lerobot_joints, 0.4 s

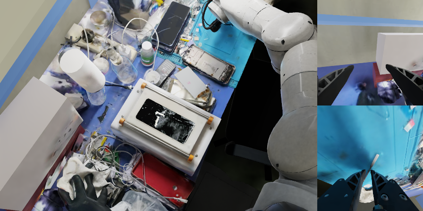R joints -52 -24 18 -33 -13 2 42, 256 -761 25, -4 -47 -88, 92 -36 15, 16. L joints 111 -81 -92 -124 -8 27 -6, 455 192 222, 95 -17 -26, -17 -99 2, 82. Camera 176 3 1012, 16 -32 -93, -89 -45 0
{"right_j1.pos": -52.5, "right_j2.pos": -24.3, "right_j3.pos": 17.7, "right_j4.pos": -33.3, "right_j5.pos": -13.1, "right_j6.pos": 2.1, "right_j7.pos": 42.4, "right_grip.pos": 19, "left_j1.pos": 111.2, "left_j2.pos": -81.1, "left_j3.pos": -92.0, "left_j4.pos": -123.8, "left_j5.pos": -7.8, "left_j6.pos": 26.7, "left_j7.pos": -6.1, "left_grip.pos": 100}

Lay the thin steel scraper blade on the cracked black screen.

{"right_j1.pos": -52.4, "right_j2.pos": -26.0, "right_j3.pos": 17.6, "right_j4.pos": -30.7, "right_j5.pos": -13.3, "right_j6.pos": 1.2, "right_j7.pos": 41.8, "right_grip.pos": 18, "left_j1.pos": 111.2, "left_j2.pos": -81.1, "left_j3.pos": -92.0, "left_j4.pos": -123.8, "left_j5.pos": -7.8, "left_j6.pos": 26.7, "left_j7.pos": -6.1, "left_grip.pos": 100}
